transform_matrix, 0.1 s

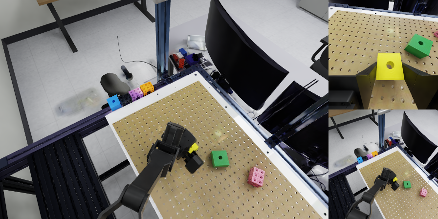R 378 185 46, 68 3 -73, 9 -100 4, 45. Camera 163 33 754, 27 43 -86, 84 -54 0
matrix: 0.729 0.087 0.679 0.378 0.089 -0.996 0.033 0.185 0.678 0.036 -0.734 0.046; gripper: 0.045

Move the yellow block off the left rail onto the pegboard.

matrix: 0.729 0.062 0.681 0.376 0.070 -0.997 0.016 0.178 0.681 0.036 -0.732 0.046; gripper: 0.000
